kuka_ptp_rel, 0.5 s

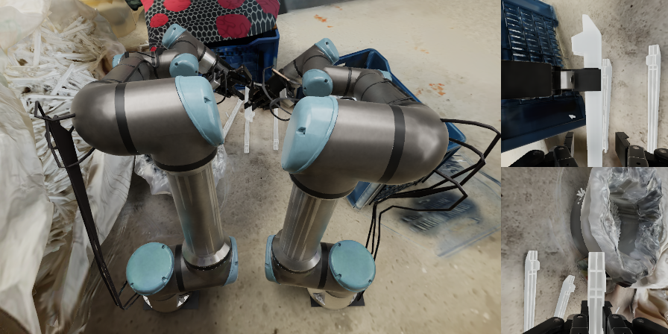R joints 81 -80 108 -109 -46 -13, 531 -3 191, 0 71 -71, 0 71 71, 17. L joints -82 -109 -98 -72 46 12, 600 3 188, 0 -71 -71, 0 71 -71, 49. Camera -172 16 934, 53 -2 -85, -2 -100 1

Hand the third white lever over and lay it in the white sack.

R: GRIP(0.5)
L: PTP_REL {A1 0.20, A2 -0.04, A3 -0.10, A4 -0.21, A5 -0.47, A6 0.27}
L: GRIP(9.2)
